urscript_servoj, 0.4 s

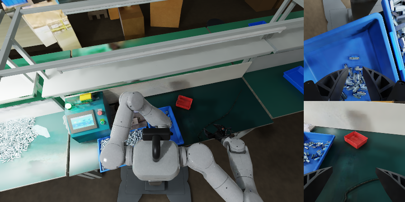R joints 5 50 -30 -121 51 8 34, 262 -407 221, 76 33 -56, 39 -92 -1, 80. L joints 159 103 -133 -107 -19 6 -36, 235 -57 95, 0 -1 -100, 8 100 -1, 35. Camera -166 8 1314, 52 2 -85, 1 -100 -1
servoj([0.0830, 0.8721, -0.5275, -2.1138, 0.8907, 0.1334, 0.5987]) # right
rq_move(0) # right
servoj([2.7690, 1.7923, -2.3246, -1.8676, -0.3349, 0.1056, -0.6229]) # left
rq_move(144) # left

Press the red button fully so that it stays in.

servoj([2.7158, 1.7596, -2.2552, -1.8886, -0.3744, 0.1009, -0.6071]) # left
rq_move(143) # left
